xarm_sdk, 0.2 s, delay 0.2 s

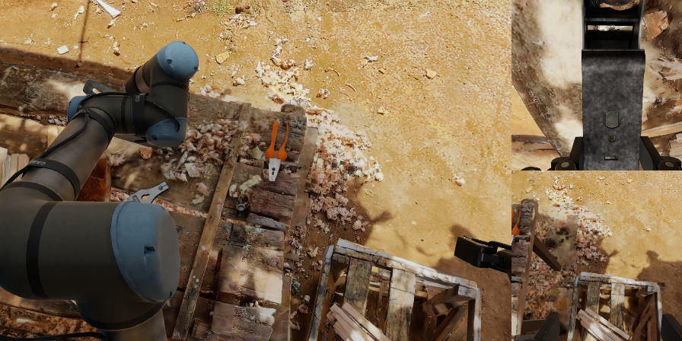R 368 -323 425, 48 2 -88, 1 -100 -2, 88. L 666 421 129, 6 59 -81, -100 8 -2, 50. Camera 112 -22 1073, 43 9 -90, 20 -98 0
right.set_servo_cartesian([368.3, -323.0, 425.4, -178.9, -28.9, 0.0])
right.set_gripper_position(850)
left.set_servo_cartesian([666.4, 420.9, 128.9, -178.9, 36.3, -94.2])
left.set_gripper_position(486)

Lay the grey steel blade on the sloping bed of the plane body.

right.set_servo_cartesian([368.3, -323.1, 425.4, -178.9, -28.9, 0.0])
left.set_servo_cartesian([668.4, 425.1, 127.6, -179.3, 37.4, -95.3])
left.set_gripper_position(382)
